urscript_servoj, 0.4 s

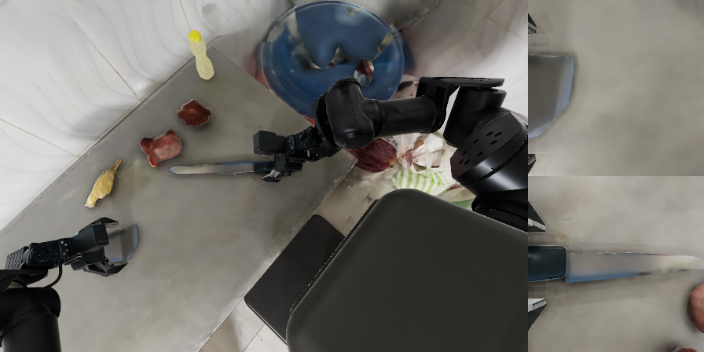R joints -3 -50 29 -133 -55 66 -14, 334 -143 24, 41 38 -83, 69 -72 1, 64. L joints -58 40 -77 -47 5 -29 -77, 481 273 11, -21 -39 -90, -88 48 0, 101. Camera 192 28 763, 17 -19 -97, -75 -67 0
servoj([-0.0574, -0.8672, 0.5032, -2.3180, -0.9675, 1.1603, -0.2487]) # right
rq_move(101) # right
servoj([-1.0209, 0.7000, -1.3374, -0.8120, 0.0894, -0.5088, -1.3487]) # left
rq_move(12) # left

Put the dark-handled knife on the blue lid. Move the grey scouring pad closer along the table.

servoj([-0.0714, -0.8528, 0.5303, -2.2927, -0.9406, 1.1443, -0.2348]) # right
rq_move(113) # right
servoj([-1.0118, 0.6884, -1.3417, -0.7986, 0.0812, -0.5149, -1.3346]) # left
rq_move(18) # left
